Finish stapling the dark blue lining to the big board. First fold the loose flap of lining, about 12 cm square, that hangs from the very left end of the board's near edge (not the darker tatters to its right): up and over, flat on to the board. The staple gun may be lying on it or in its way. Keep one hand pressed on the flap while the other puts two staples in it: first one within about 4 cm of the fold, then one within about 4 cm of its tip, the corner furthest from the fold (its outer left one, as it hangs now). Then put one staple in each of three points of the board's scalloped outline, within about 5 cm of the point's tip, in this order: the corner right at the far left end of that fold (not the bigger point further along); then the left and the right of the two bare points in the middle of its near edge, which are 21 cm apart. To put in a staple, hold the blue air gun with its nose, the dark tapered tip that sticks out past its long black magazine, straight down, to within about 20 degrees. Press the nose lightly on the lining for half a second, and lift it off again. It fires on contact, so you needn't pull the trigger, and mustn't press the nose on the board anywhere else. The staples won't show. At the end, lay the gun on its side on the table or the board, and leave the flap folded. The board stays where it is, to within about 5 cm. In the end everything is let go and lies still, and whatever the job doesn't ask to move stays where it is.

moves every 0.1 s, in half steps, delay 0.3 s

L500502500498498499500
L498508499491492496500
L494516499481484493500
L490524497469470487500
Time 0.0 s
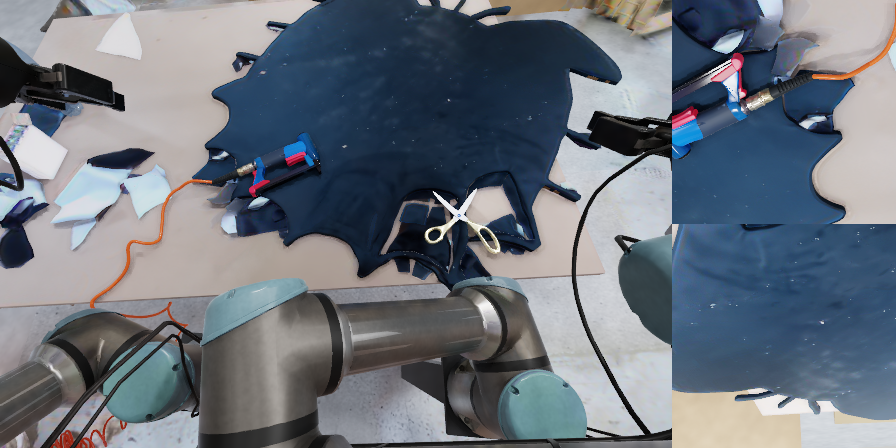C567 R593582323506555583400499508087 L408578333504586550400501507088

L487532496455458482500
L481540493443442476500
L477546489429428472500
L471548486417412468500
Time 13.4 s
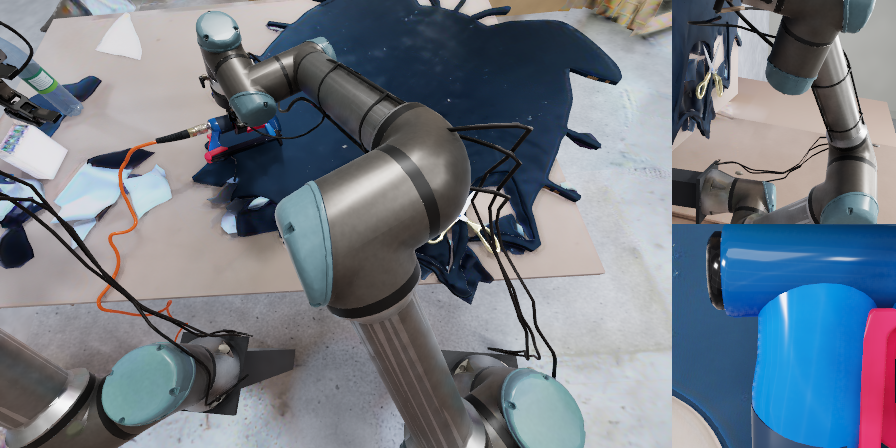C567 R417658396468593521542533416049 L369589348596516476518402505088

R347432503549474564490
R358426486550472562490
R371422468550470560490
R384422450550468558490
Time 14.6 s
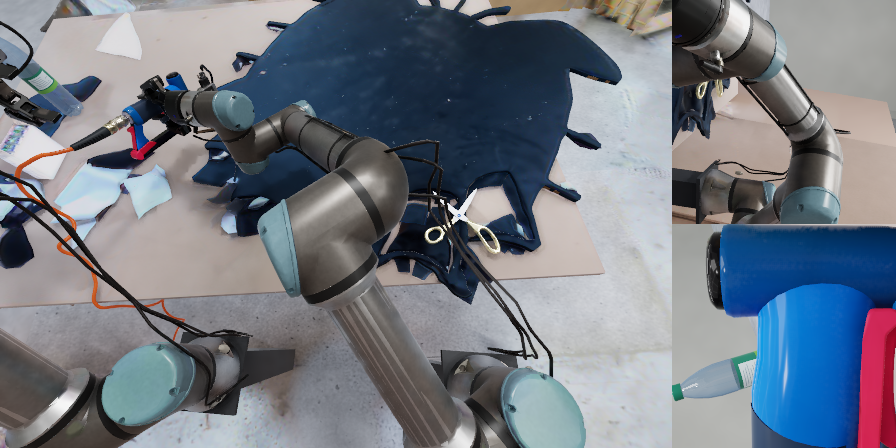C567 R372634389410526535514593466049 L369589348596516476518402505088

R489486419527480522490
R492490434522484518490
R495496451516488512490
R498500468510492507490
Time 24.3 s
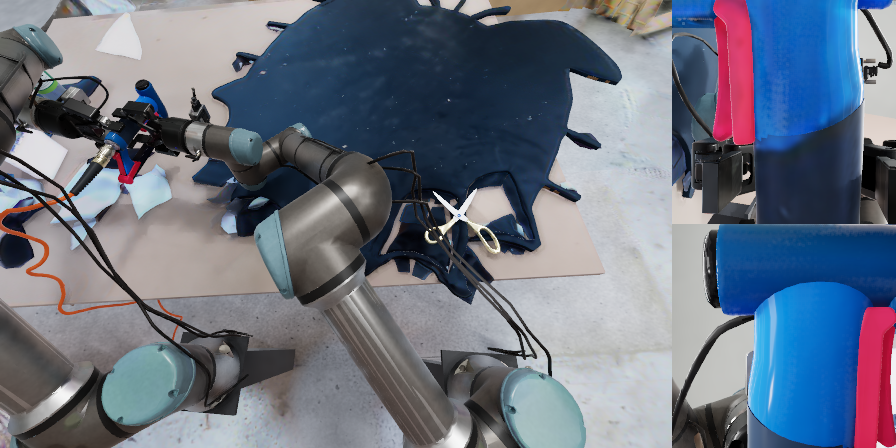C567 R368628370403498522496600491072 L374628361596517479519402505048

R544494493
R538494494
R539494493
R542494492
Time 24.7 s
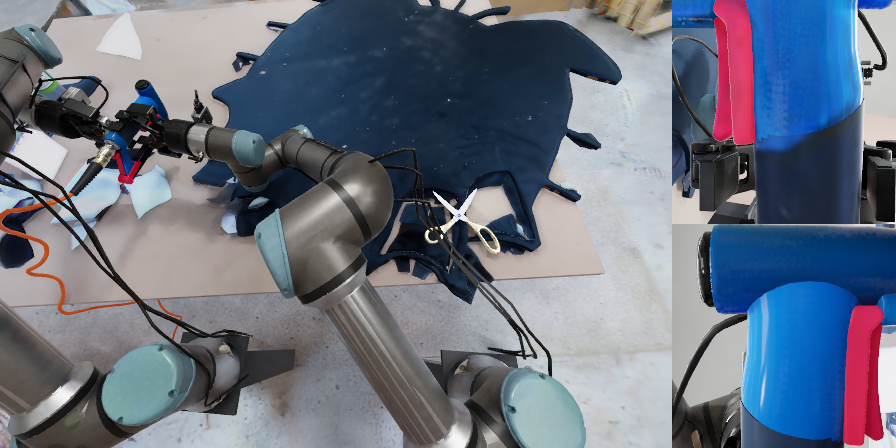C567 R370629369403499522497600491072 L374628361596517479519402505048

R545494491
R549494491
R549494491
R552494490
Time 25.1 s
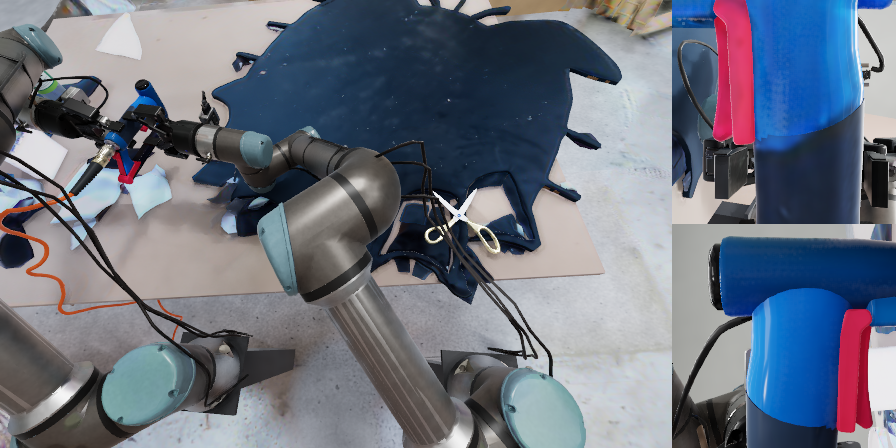C567 R374629368403499522497600491072 L374628361596517479519402505048

R552496490
R546496492
R544496493500500500460
R541494493500500500460
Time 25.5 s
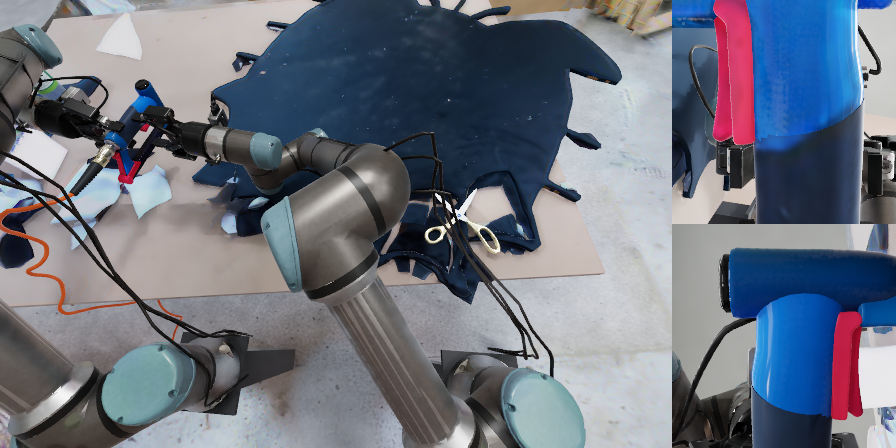C567 R380629367403499522496600491072 L374628361596517479519402505048

R539494493500500500460
R537494493
R535494493500500500460
R532496494500500500460
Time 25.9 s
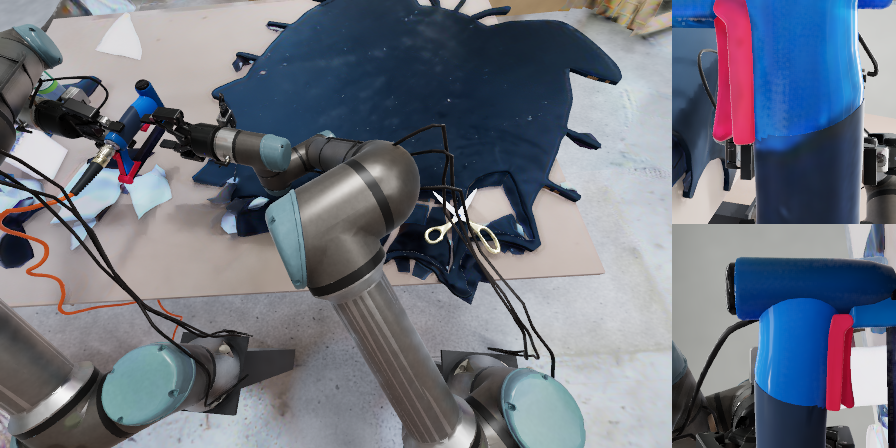C567 R385629366403499522497600491067 L374628361596517479519402505048

R529496494500500500468
R527496495500500500468
R524494496500500500474
R521494497500500500486
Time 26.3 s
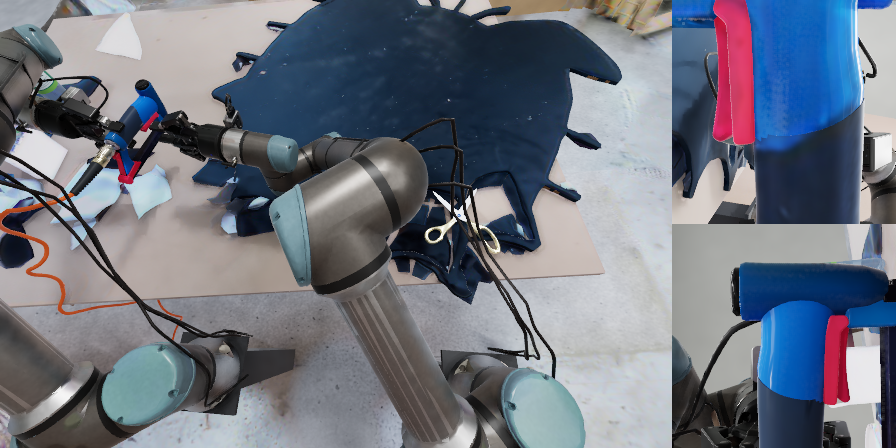C567 R389629365403499522497600491029 L374628361596517479519402505048

R520494496
R517494497
R517496497
R514496498
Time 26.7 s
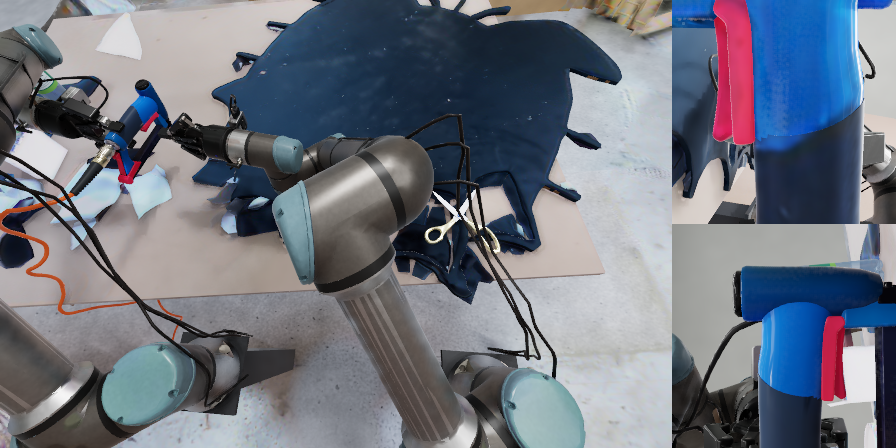C567 R392629364403499522497600491000 L374628361596517479519402505048

R514496498
R512494499
R512494499
R512494499
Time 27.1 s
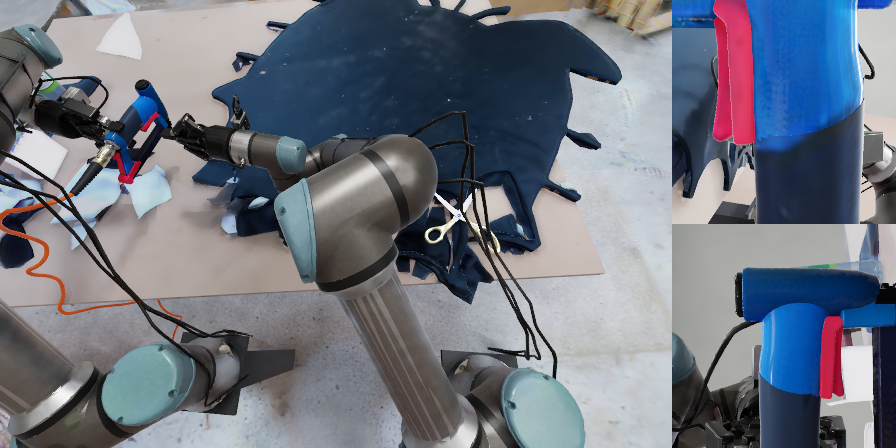C567 R393629364403499522497600491000 L374628361596517479519402505048

R512494499
R512496499
R512496499
R510496498
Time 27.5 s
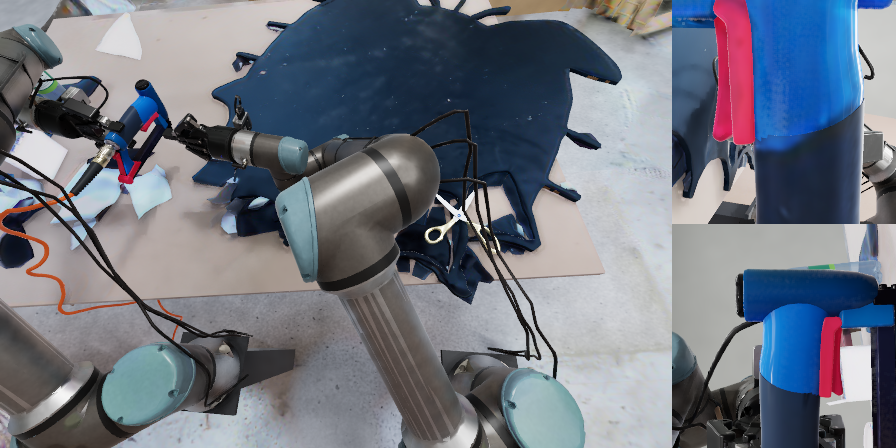C567 R394629364403499522497600491000 L374628361596517479519402505048

R510494498
R510494498
R512494499
R509494500
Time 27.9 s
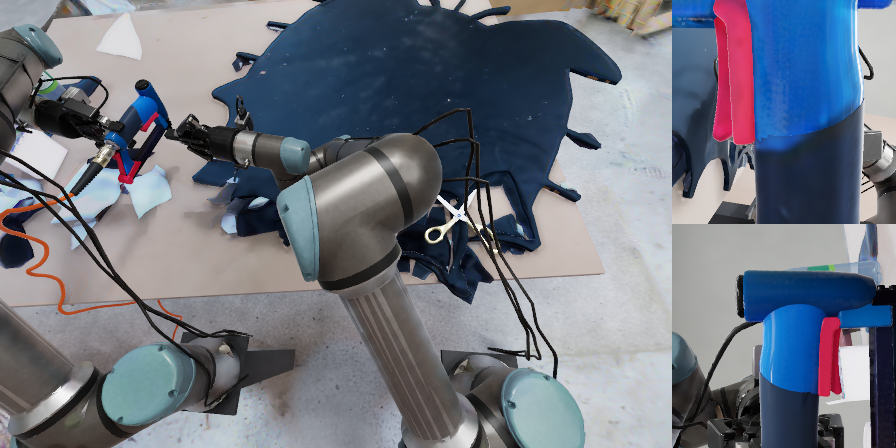C567 R395629363403499522497600491000 L374628361596517479519402505048

R507494499
R506496501
R504496500
R504496502
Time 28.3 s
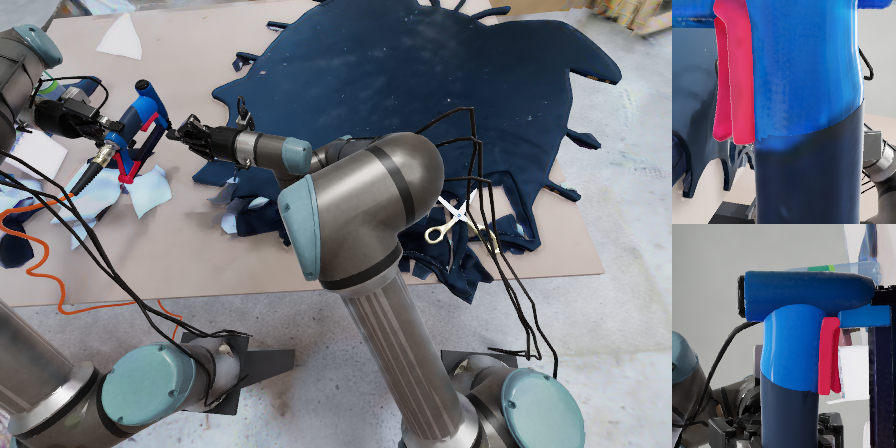C567 R396629363403499522497600491000 L374628361596517479519402505048

R502496501
R502496501
hold
hold
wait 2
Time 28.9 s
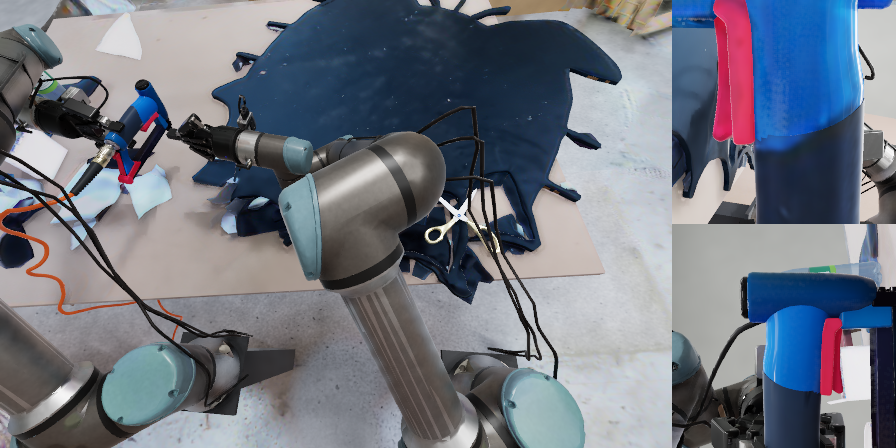C567 R397629363403499522497600491000 L374628361596517479519402505048

hold
R497502501
R496504505493500501500
R491506509485502499500
R487510514473502500500
R480516519461504498500
R472520524447506499500
R468524529436508498500
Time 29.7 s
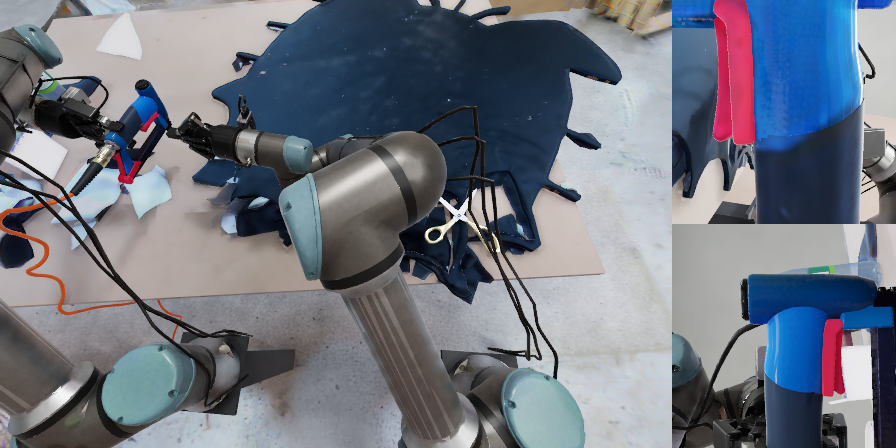C567 R397629364403499523497599488000 L374628361596517479519402505048

R464530532426512497500
R461534534417514497500
R458538535408518497500
R456544534402522496500
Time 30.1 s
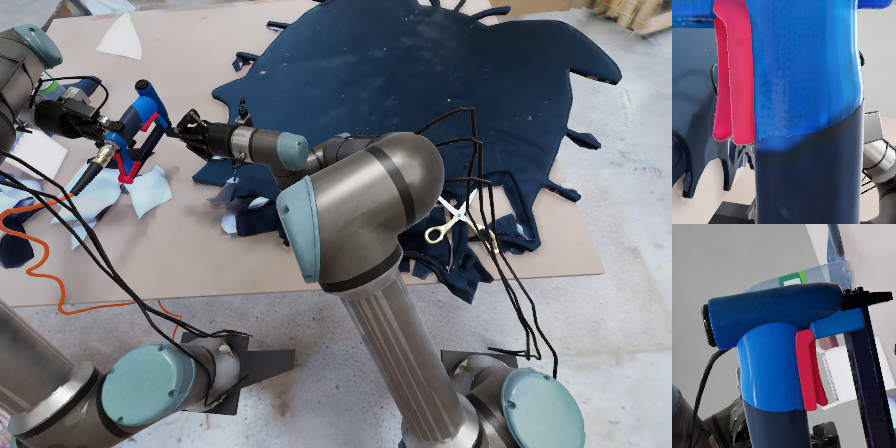C567 R394631367403505524497595469000 L374628361596517479519402505048

R457550532395526495500
R457558528391530495500
R459564524387534494500
R462568519384538492500
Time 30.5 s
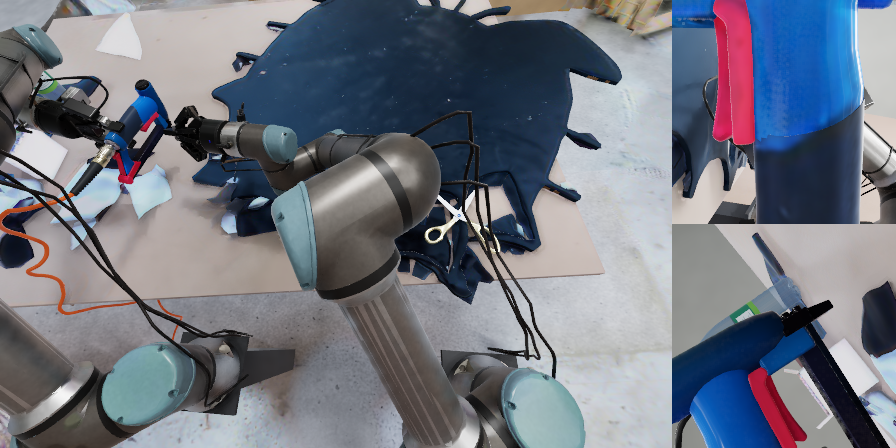C567 R389637371405518527494573432000 L374628361596517479519402505048

R465572512382542491500
R469576505383546489500
R472578498384552487500
R478580489387556485500
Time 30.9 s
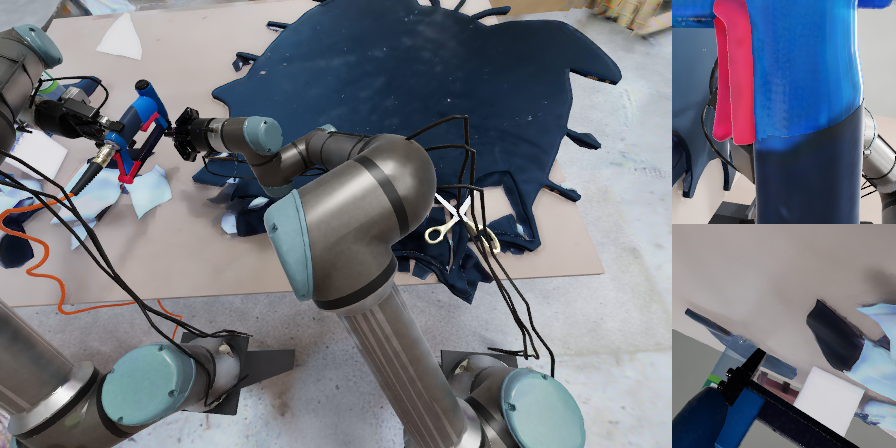C567 R385644374409532528486540410000 L374628361596517479519402505048

R484578483391558482500
R492578476396562480500
R497574470401564480500
R502572463406566478500
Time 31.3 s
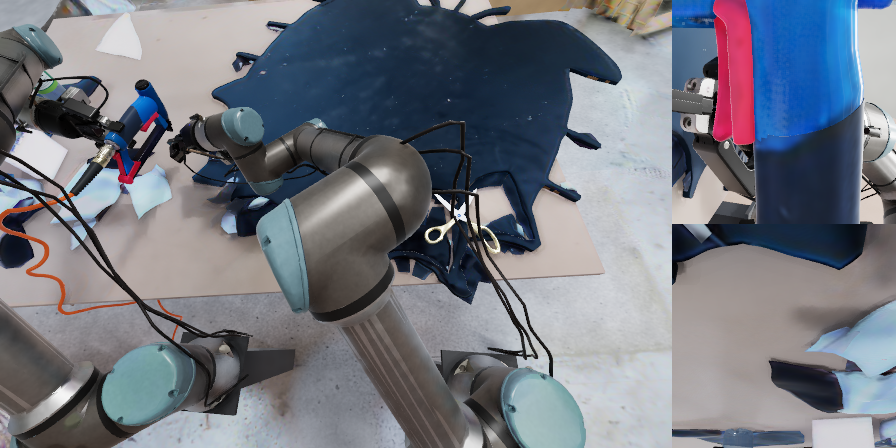C567 R381653374417550526467495406000 L374628361596517479519402505048

R507566459411566476500
R513562455418564476500
R516556454426562475500
R519550452433560474500
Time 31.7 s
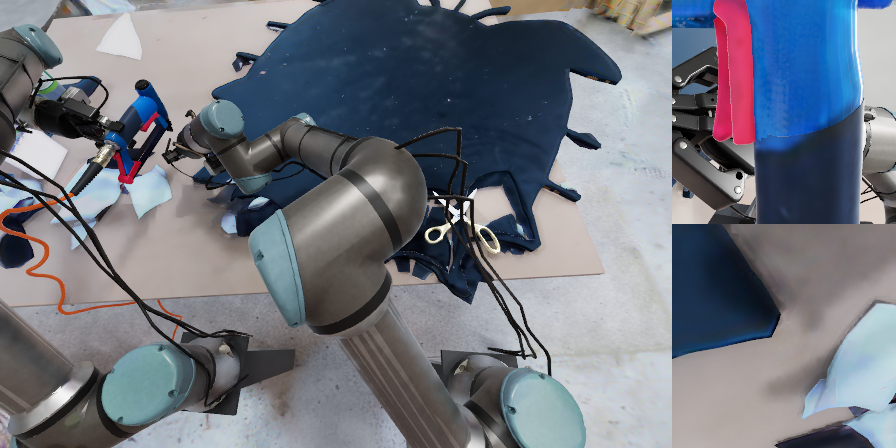C567 R381663371429567521443462427000 L374628361596517479519402505048

R521544452442558474500
R522538455448554474500
R523530458456548476500
R521524461463542480500
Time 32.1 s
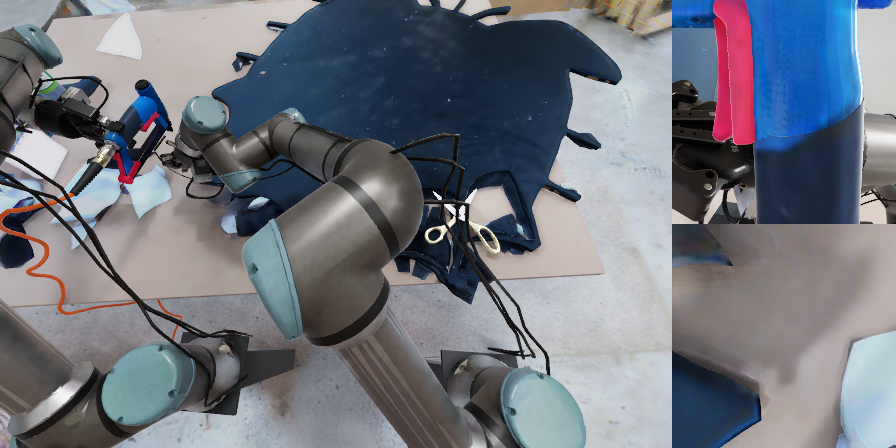C567 R383670366441580514423450460000 L374628361596517479519402505048

R519520467469536481500
R515514474477528484500
R510508480483520489500
R506504487490514493500
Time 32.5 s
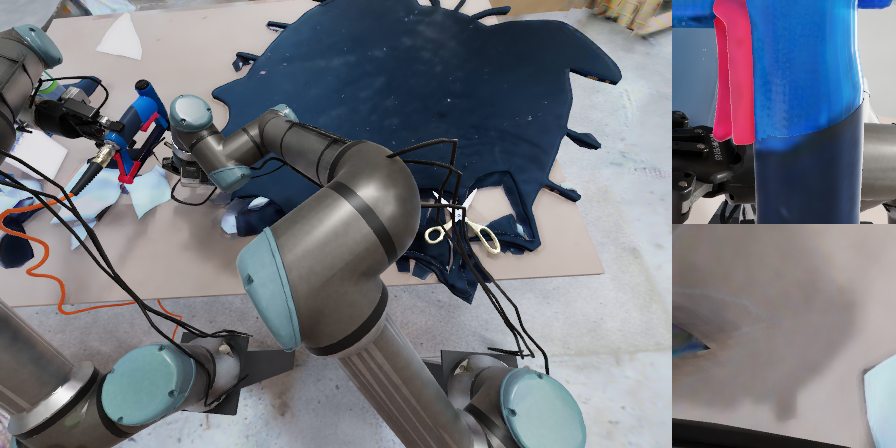C567 R386675361452587509413453487000 L374628361596517479519402505048

R502500492495508496500
R500498496
hold
hold
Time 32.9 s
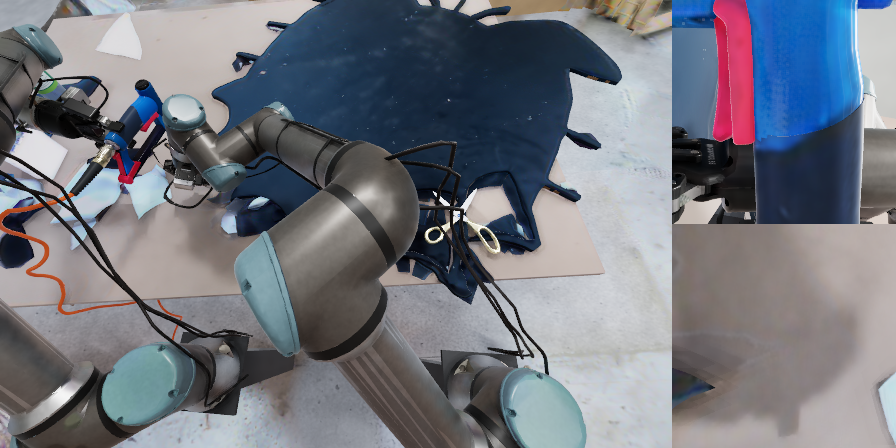C567 R387676358457590506410457499000 L374628361596517479519402505048

R498504499
R498510499
R500518500
R499524502
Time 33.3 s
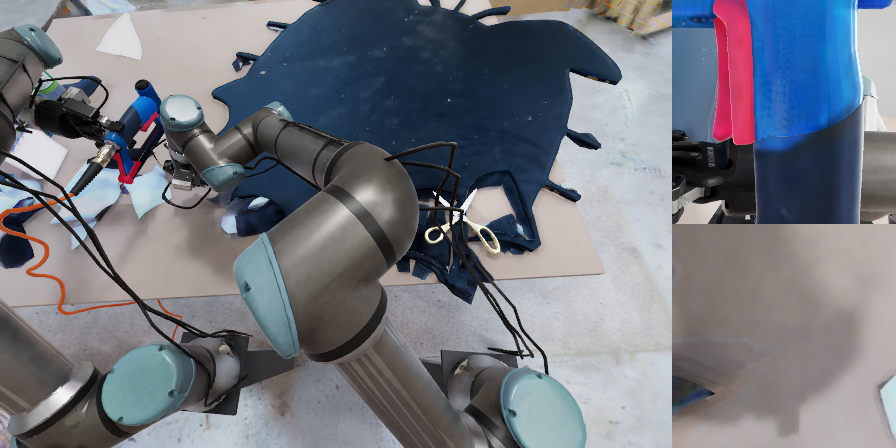C567 R387676358458591506409458501000 L374628361596517479519402505048

R500528500
R503530499
R503530499
R503528499
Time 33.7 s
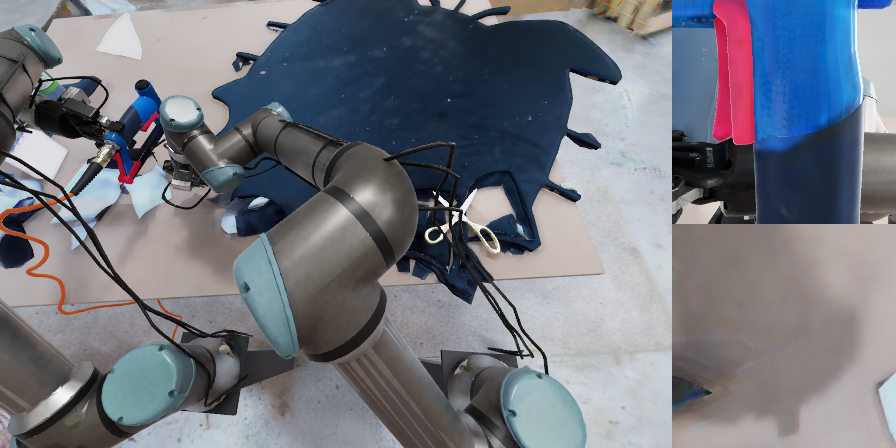C567 R387677358458591506409458501000 L374628361596517479519402505048

R503528499
R503526499
R503524499
R502524501
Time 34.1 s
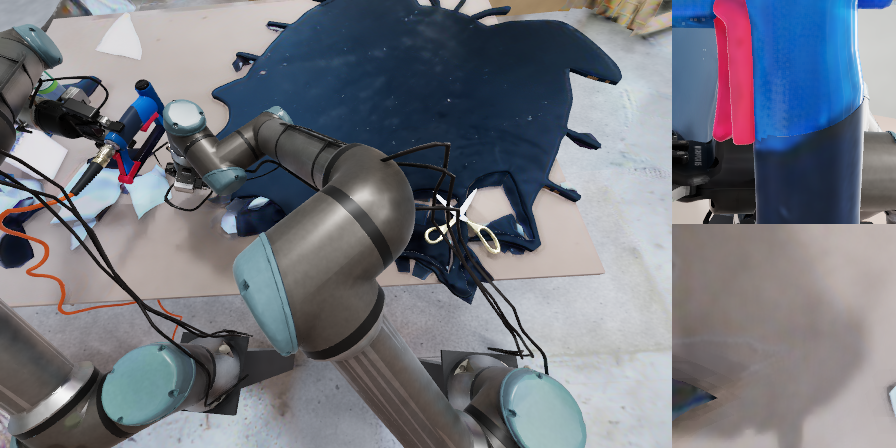C567 R387679358458591506409458501000 L374628361596517479519402505048

R502522501
R502522501
R502520501
R502516501
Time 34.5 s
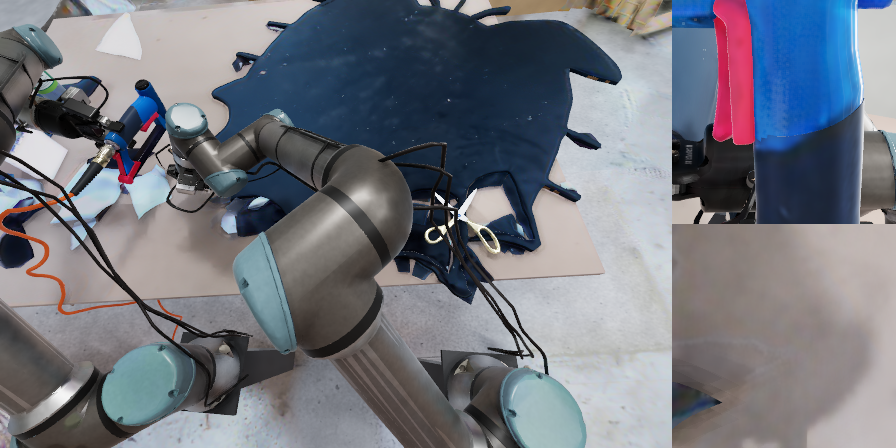C567 R387681358458591506409458501000 L374628361596517479519402505048

R502516501
R502516501
R502516501
R502516501
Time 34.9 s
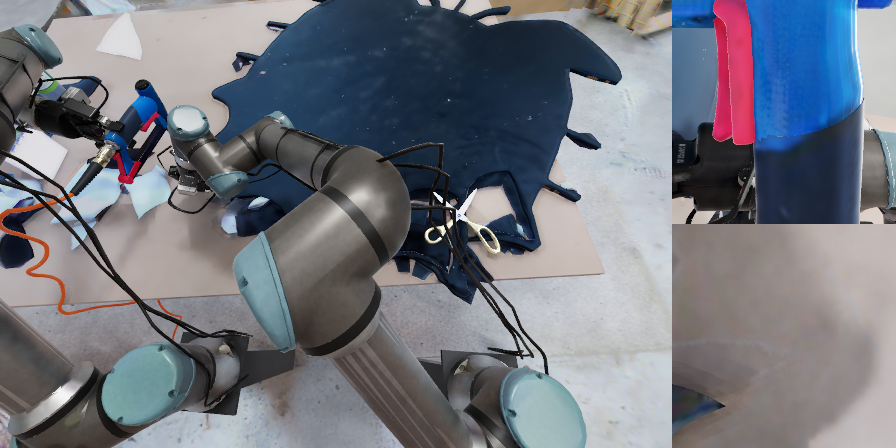C567 R387683358458591506409458501000 L374628361596517479519402505048

R503516499
R503516499
R503516499
R503516499
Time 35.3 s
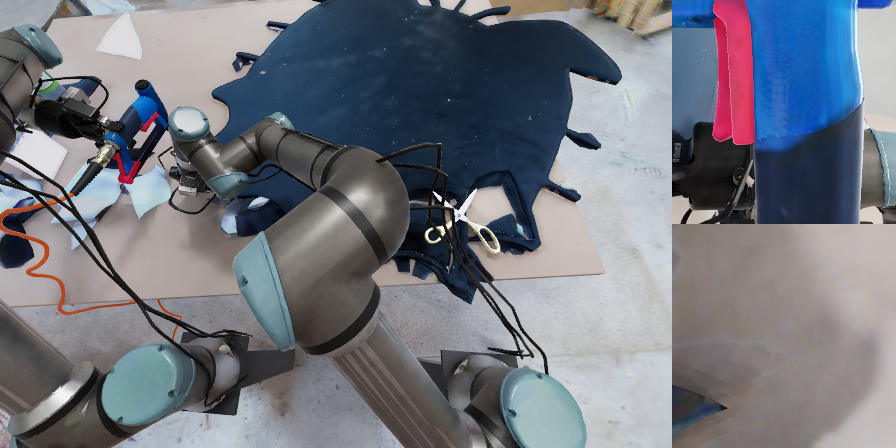C567 R387684358458591506409458501000 L374628361596517479519402505048

R503516499
R503516499
R503514499
R503514499
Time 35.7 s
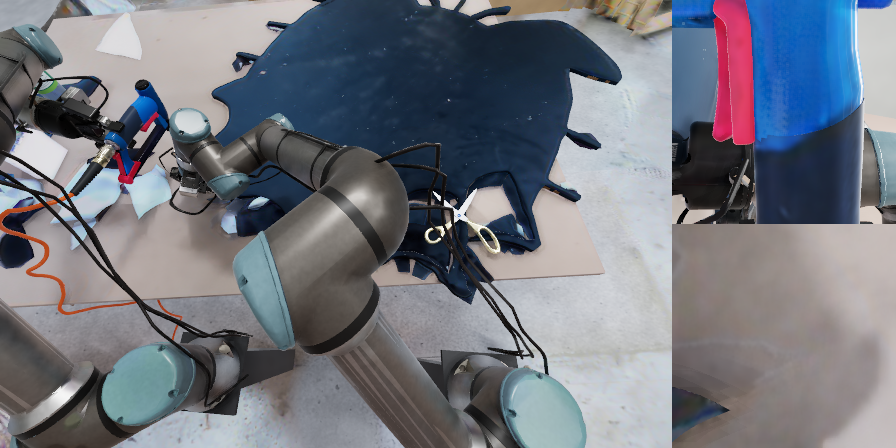C567 R387684358458591506409458501000 L374628361596517479519402505048

R503514499
R503514499
R503514499
R504514497
R505514498
R505514498
R504506500
R505496504
R505496507
R506498510
R505498512
R503498513
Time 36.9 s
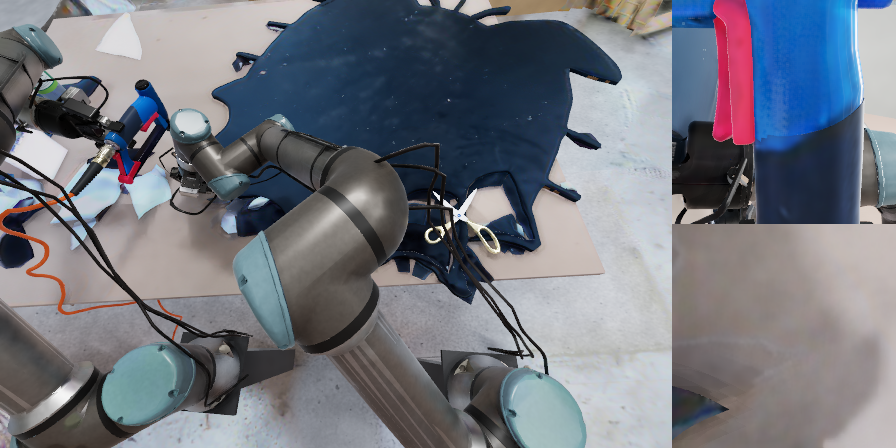C567 R387685358458591507409458500000 L374628361596517479519402505048

R504500511
R504502511
R504504511
R504506511
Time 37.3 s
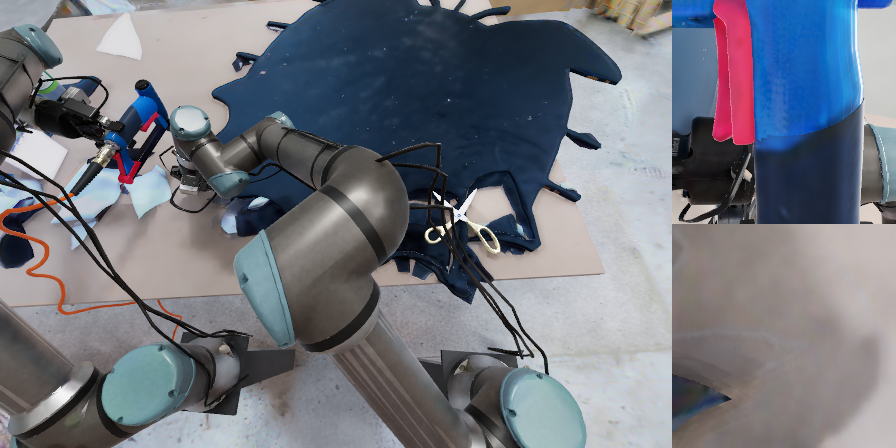C567 R387684359458591506409458501000 L374628361596517479519402505048

R505506509
R505506509
R505506509
R504506511
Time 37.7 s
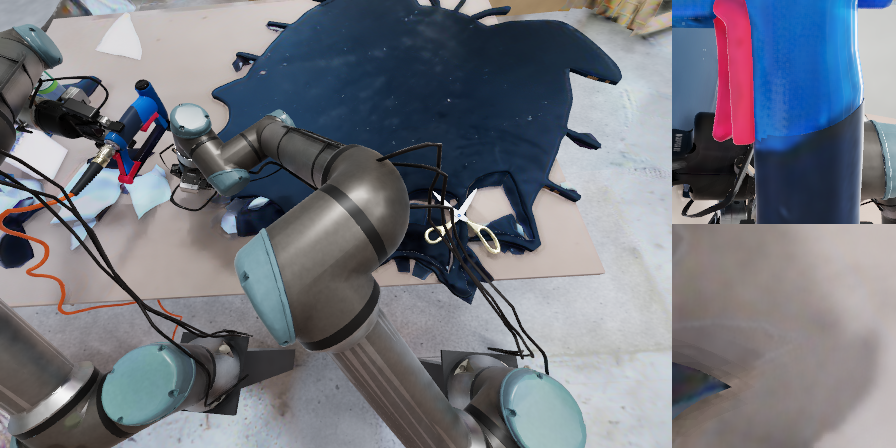C567 R387684360458591506409458501000 L374628361596517479519402505048

R503506508
R503506508
R502506505
R503508504
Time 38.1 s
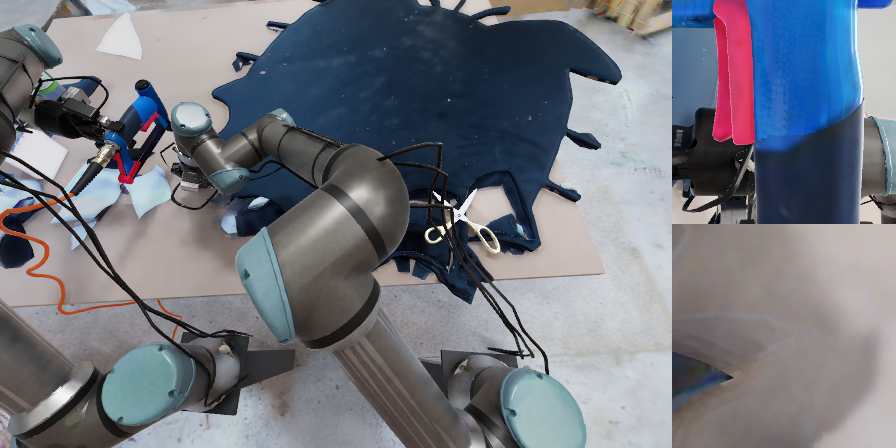C567 R388684361458591506409458501000 L374628361596517479519402505048

R503508504
R504508502
R504508502
R504508502
R504506502
R505506504
R504506506
R504504506
R504500506
R505496504
R503492504
R504484502513504497500
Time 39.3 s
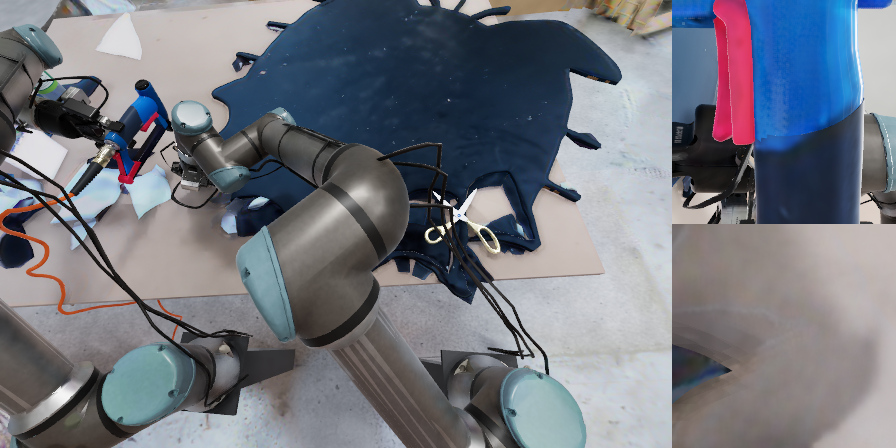C567 R388683362458591506409458500000 L374628361596517479519402505048

R502476501527508495500
R501468503541512493500
R500464500549514491500
R501460503554516491500
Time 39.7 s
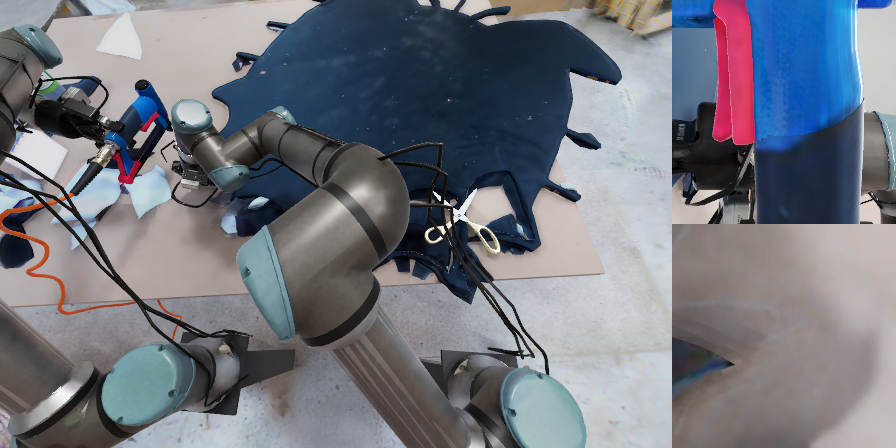C567 R388683363459591507409459500000 L374628361596517479519402505048

R502458505556518490500
R504458506556518490500
R505460509556518490500
R507464508557518488500
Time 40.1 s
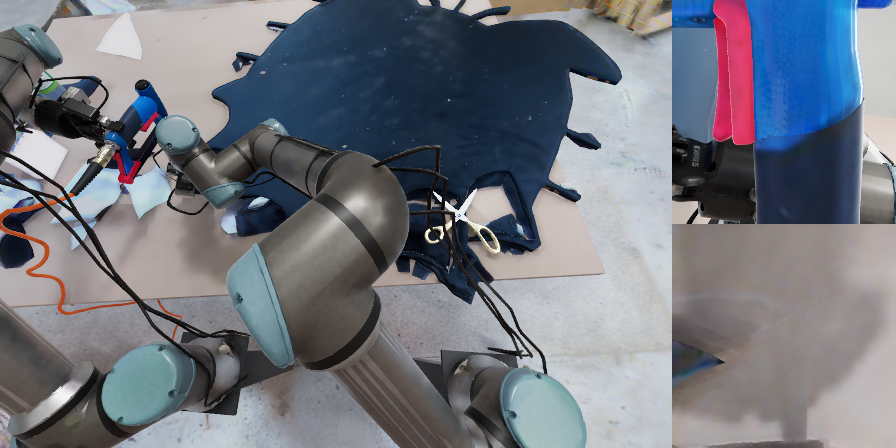C567 R388679363463589527408462498000 L374628361596517479519402505048

R507466508557518488500
R505474498545514491500
R504482487529510494500
R501496480517506497500
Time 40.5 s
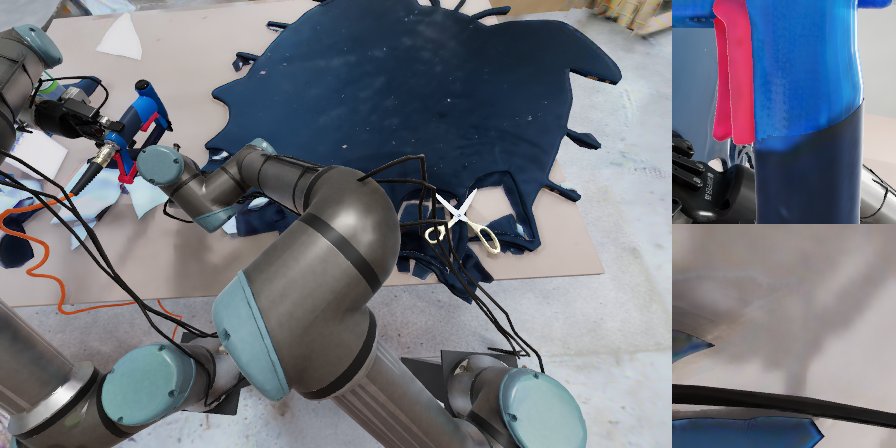C567 R388674364470581550406467496000 L374628361596517479519402505048

R496506476508502497500
R494520479
R493530483
R494538490
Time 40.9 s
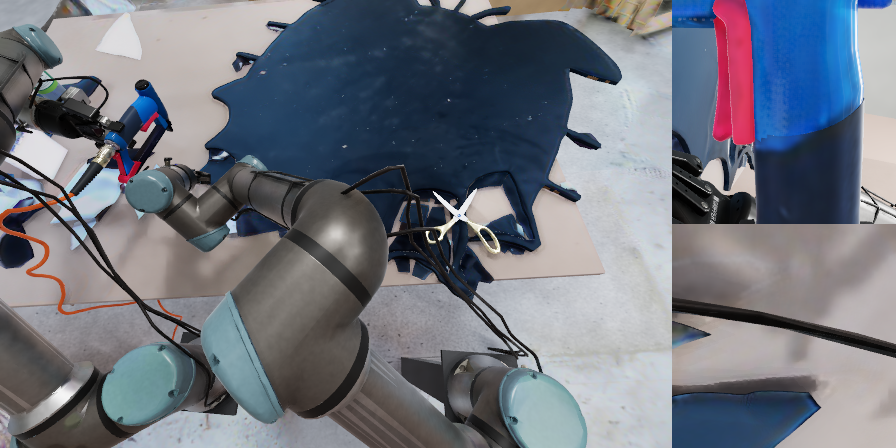C567 R389671364475574563405470496000 L374628361596517479519402505048

R495542496
R496536507
R500528518
R503512526
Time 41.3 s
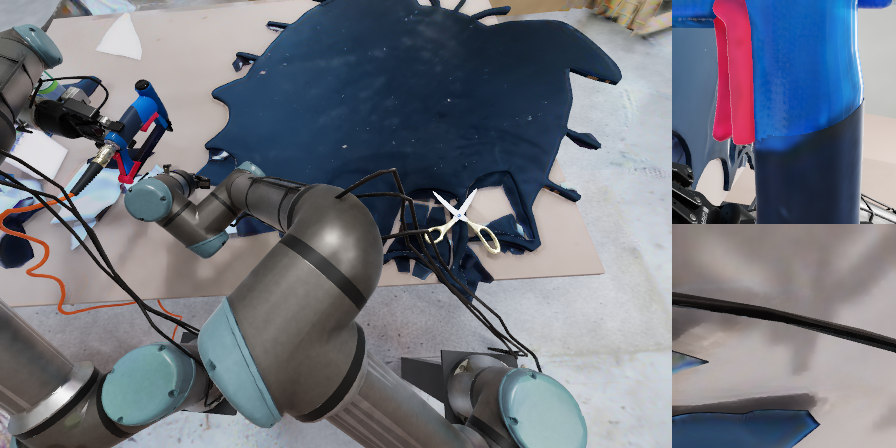C567 R388673362475573563404471496000 L374628361596517479519402505048

R508498533
R522466542
R537440547
R550430553
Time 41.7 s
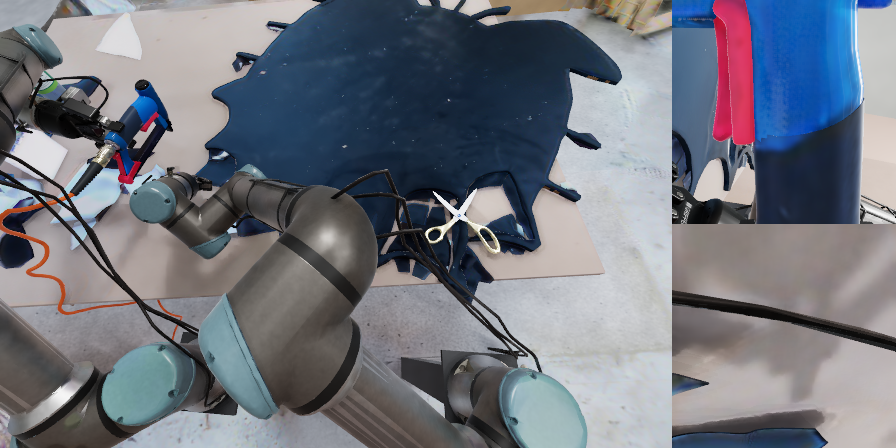C567 R388676364475573564404471496000 L374628361596517479519402505048

R559424558
R557444552498496504500
R551458545497492505500
R546470538498488508500
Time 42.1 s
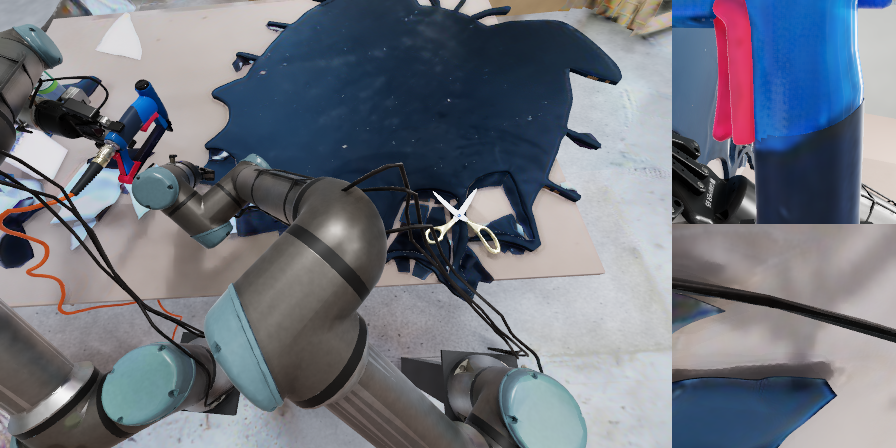C567 R391671369475573564404471496000 L374628361596517479519402505048

R541476534497486510500
R539480530497484510500
R539486530497484510500
R539490530497482510500
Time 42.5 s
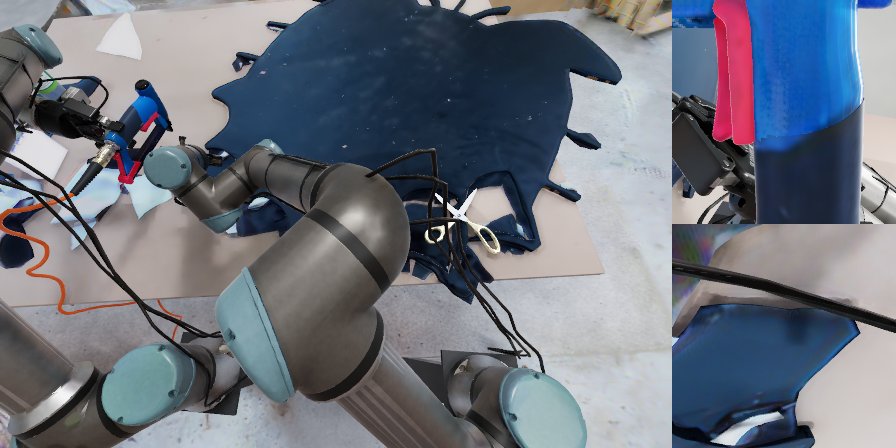C567 R398665374472573562405469494000 L374628361596517479519402505048

R540494528497482510500
R540496528497482510500
R540498528497482510500
R531498522498486508500
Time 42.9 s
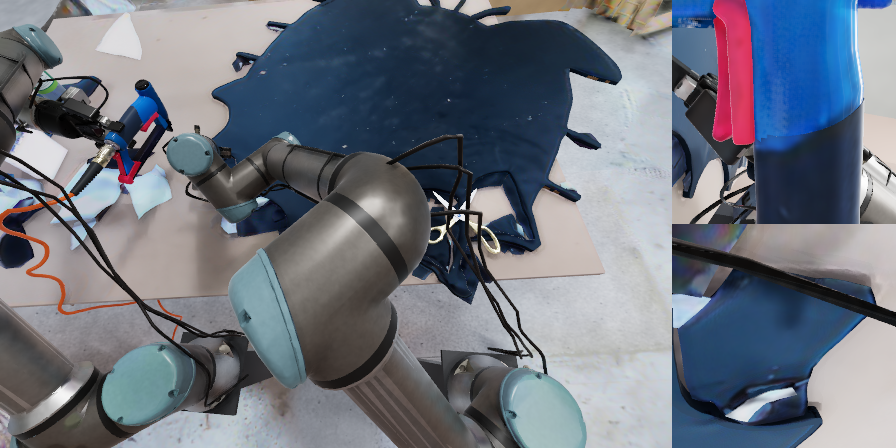C567 R402663378465573559407465488000 L374628361596517479519402505048

R531502522498486508500
R531504522498486508500
R533508523497486510500
R537510525497484510500
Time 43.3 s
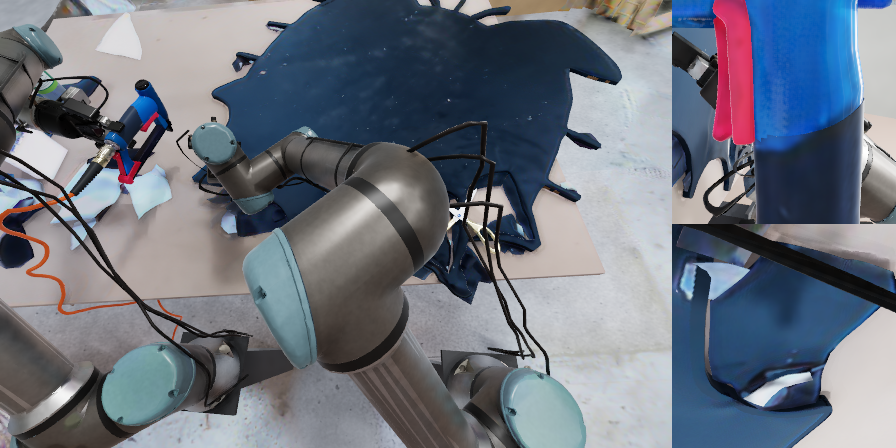C567 R406663381458572556410461482000 L374628361596517479519402505048

R536510522496484509500
R538512523497484510500
R536516522497482510500
R536518522497482512500
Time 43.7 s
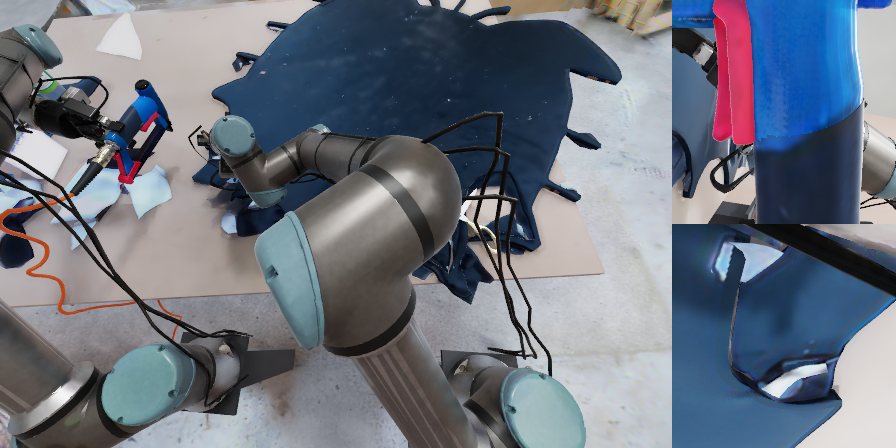C567 R410664384453571552412458478000 L374628361596517479519402505048

R537522520497482512500
R533524519496484509500
R532526516496482509500
R531528515496482509500
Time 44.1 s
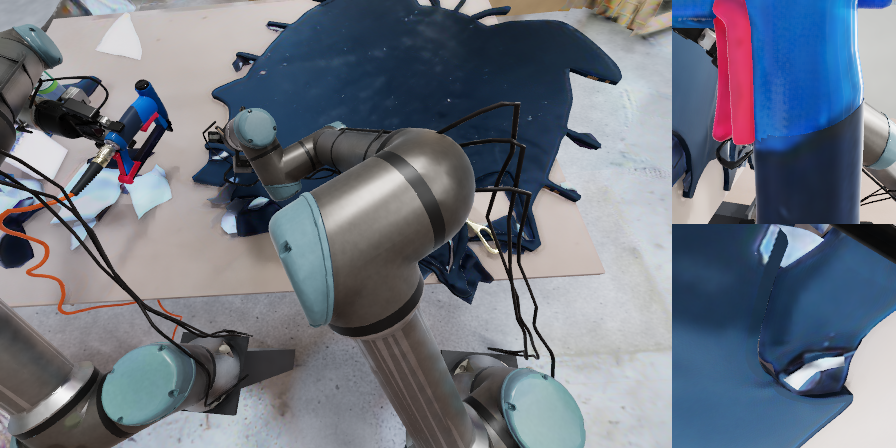C567 R414665387446569548416454472000 L374628361596517479519402505048

R529528514497482510500
R527528513497484510500
R525528512497486510500
R522524511496488507500
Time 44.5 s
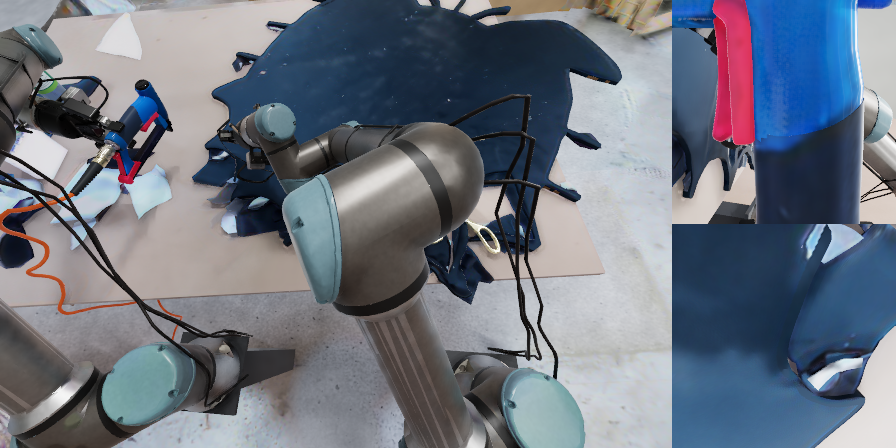C567 R418668389440568543420450467000 L374628361596517479519402505048

R519522512497492505500
R517520511498494504500
R514518512
R513516511
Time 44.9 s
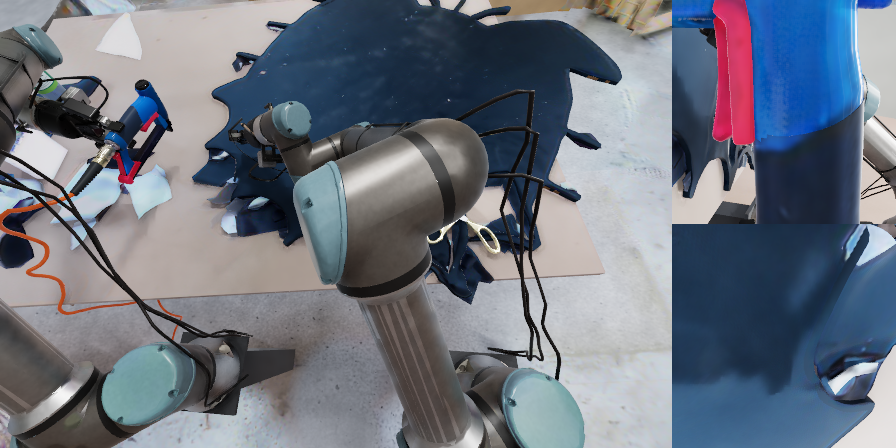C567 R421670391435566538424446463000 L374628361596517479519402505048

R512514512
R510512512
R509510509
R505512507
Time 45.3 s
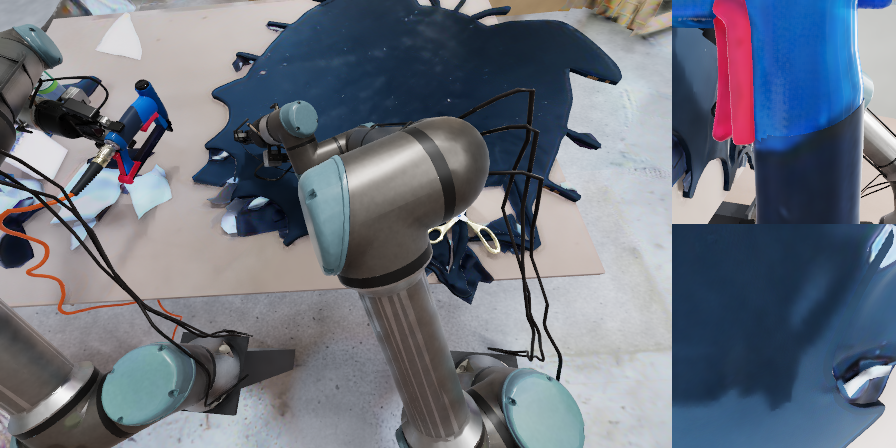C567 R422672392434565537425445462000 L374628361596517479519402505048

R505512504
R502512501
R502512501
R502512501
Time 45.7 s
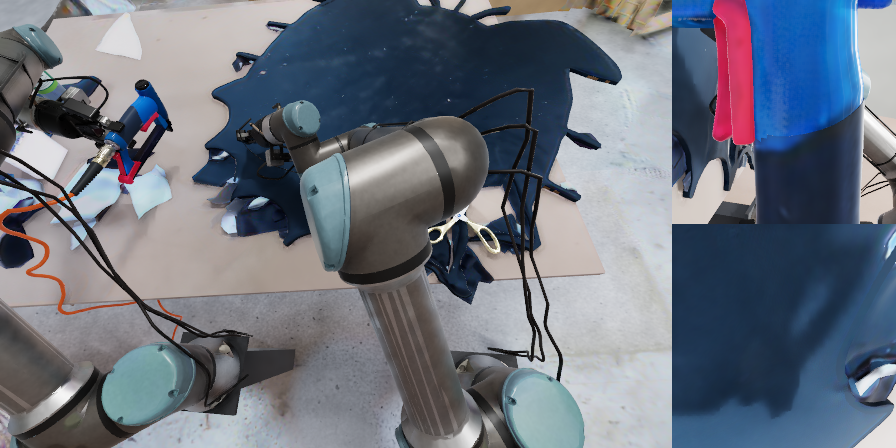C567 R423674393433565537425445462000 L374628361596517479519402505048

R502512501
R502512501
R500512500
R500510500
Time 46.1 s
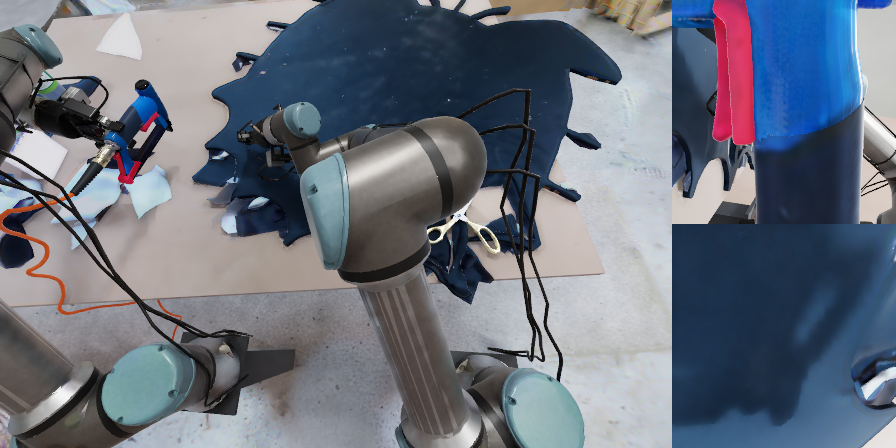C567 R423675393433565537426445462000 L374628361596517479519402505048

R500510500
R500510500
R500510500
R500510500
